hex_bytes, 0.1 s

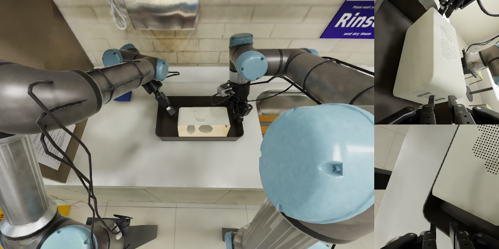R 211 647 389, 14 91 -40, -39 42 82, 24. L -76 650 423, 57 52 -64, 0 -77 -63, 23. Camera 932, -1 88 48, 100 1 0

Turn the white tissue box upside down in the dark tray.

80381A7F083D84B848BA4800800800800800800B8A
